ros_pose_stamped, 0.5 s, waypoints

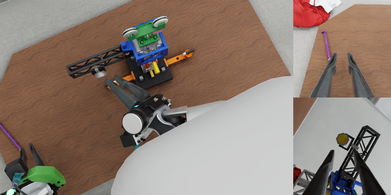R 306 37 153, 91 41 -9, -17 56 81, 30. L 280 261 71, 89 1 -45, 1 -100 0, 17. Camera 151 45 817, 15 -8 -99, -45 -89 0
right_pose: {position: {x: 0.3062, y: 0.0371, z: 0.1530}, orientation: {x: 0.190, y: 0.715, z: 0.428, w: 0.519}}
right_gripper: {position: 0.0300}
left_pose: {position: {x: 0.2799, y: 0.2607, z: 0.0710}, orientation: {x: -0.850, y: -0.004, z: -0.526, w: 0.002}}
left_gripper: {position: 0.0171}

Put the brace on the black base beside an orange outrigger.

right_pose: {position: {x: 0.3060, y: 0.0372, z: 0.1529}, orientation: {x: 0.190, y: 0.715, z: 0.427, w: 0.519}}
right_gripper: {position: 0.0307}
left_pose: {position: {x: 0.3014, y: 0.2899, z: 0.0336}, orientation: {x: -0.858, y: -0.105, z: -0.496, w: 0.082}}
left_gripper: {position: 0.0166}
